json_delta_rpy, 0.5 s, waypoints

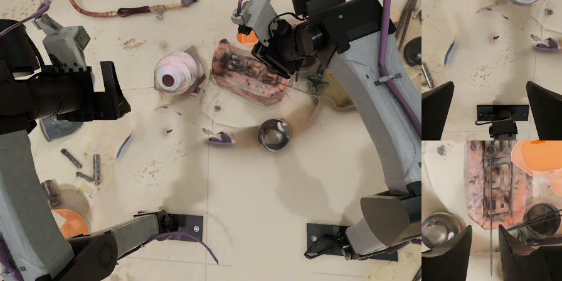R 405 -51 208, 31 55 -78, 91 -42 6, 31. L 275 293 307, 49 -1 -87, -1 -100 0, 87. Camera 110 -29 732, 21 21 -96, 5 -98 -21

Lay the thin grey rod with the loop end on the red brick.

{"done": true}
